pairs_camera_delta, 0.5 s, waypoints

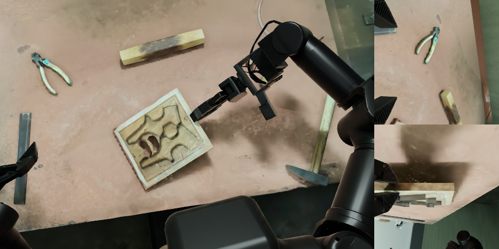R 28 -24 879, -76 54 37, -41 4 -91, 15. L -437 32 771, 20 -64 74, 97 22 -7, 103. Camera 921, 0 -22 -98

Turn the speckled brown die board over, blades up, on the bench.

R: position x=+3 y=+3 z=+18 rotation rx=-0.5 ry=-1.5 rz=+0.0 grip=-15
